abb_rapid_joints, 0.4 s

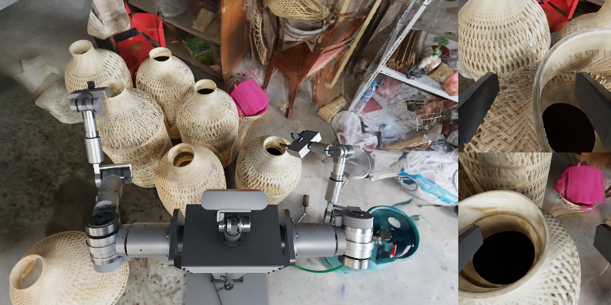R joints 125 -70 -82 -98 50 94 -37, 554 -310 639, 60 49 -63, 68 -73 9, 80. L joints -137 -72 89 -88 -10 79 -6, 745 655 794, 81 15 -56, 18 -98 1, 55. Camera -142 29 1736, 49 -2 -87, -1 -100 2
T_ROB_R: MoveAbsJ [125.0,-70.2,-82.1,-98.3,49.9,93.9,-36.8], vmax, fine, tool0;
T_ROB_R: g_MoveTo 79.8;
T_ROB_L: MoveAbsJ [-136.7,-71.8,89.1,-87.7,-9.8,79.5,-6.1], vmax, fine, tool0;
T_ROB_L: g_MoveTo 55.2;

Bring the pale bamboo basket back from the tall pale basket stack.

T_ROB_R: g_MoveTo 80.0;
T_ROB_L: MoveAbsJ [-136.7,-71.9,89.2,-85.7,-9.9,77.6,-5.7], vmax, fine, tool0;
T_ROB_L: g_MoveTo 54.7;
